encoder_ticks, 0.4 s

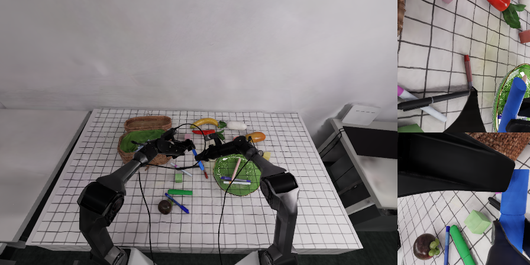R joints 14 120 -87 65 60 -58, 402 -9 127, 4 82 -57, 64 -46 -61, 22. L joints -21 105 -79 -34 33 -15, 426 45 154, 44 -52 -73, 10 -79 61, 63. Camera -65 10 894, 63 -2 -78, 1 -100 3
2207,3410,1063,2788,2729,1388,22,1810,3237,1150,1661,2420,1881,63

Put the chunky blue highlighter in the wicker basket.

2221,3434,1058,2843,2720,1364,3,1802,3266,1142,1653,2401,1886,63
